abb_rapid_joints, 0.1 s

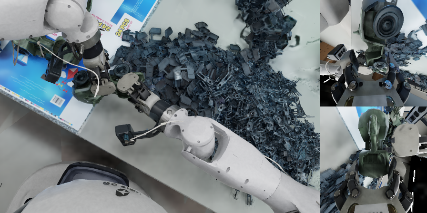R joints -19 -42 -3 -121 -105 -23 11, 385 56 133, 37 81 -46, 18 43 89, 85. L joints -15 -48 28 -93 153 33 57, 383 112 144, -23 -45 -86, 88 28 -38, 83. Camera 143 55 882, 29 -13 -95, 29 -93 22
T_ROB_R: MoveAbsJ [-19.2,-41.8,-2.8,-121.0,-105.2,-23.5,11.4], vmax, fine, tool0;
T_ROB_R: g_MoveTo 85.4;
T_ROB_L: MoveAbsJ [-14.9,-48.2,27.8,-93.0,152.6,33.5,57.3], vmax, fine, tool0;
T_ROB_L: g_MoveTo 82.9;

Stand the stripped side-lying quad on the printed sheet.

T_ROB_R: MoveAbsJ [-19.0,-42.7,-2.0,-119.5,-100.8,-25.0,10.4], vmax, fine, tool0;
T_ROB_R: g_MoveTo 44.8;
T_ROB_L: MoveAbsJ [-19.8,-44.1,27.2,-92.9,147.8,36.0,63.9], vmax, fine, tool0;
T_ROB_L: g_MoveTo 83.4;
